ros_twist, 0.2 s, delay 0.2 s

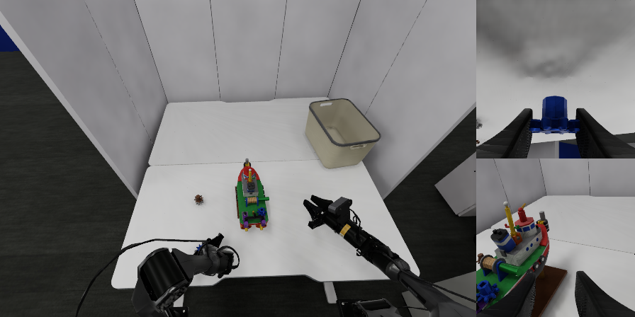R 320 -181 249, 82 54 -20, 51 -84 -18, 33. L 234 231 51, 43 48 -76, -75 66 -1, 35. Camera -45 70 929, 65 0 -76, -3 -100 -3

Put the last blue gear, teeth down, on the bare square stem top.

right_twist: {linear: {x: 0.035, y: -0.056, z: -0.021}, angular: {x: 0.90, y: 0.71, z: -0.74}}
right_gripper: {position: 0.034}
left_twist: {linear: {x: -0.030, y: -0.254, z: 0.055}, angular: {x: -1.30, y: 0.03, z: -0.52}}
left_gripper: {position: 0.000}
